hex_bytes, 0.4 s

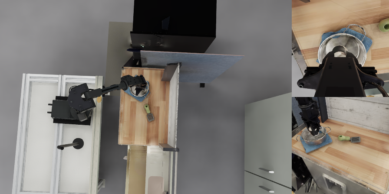R -33 1416 223, 2 100 2, -22 2 -97, 23. Camera 1464, 0 99 12, 100 0 0

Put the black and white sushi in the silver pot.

80780188880C805804A96
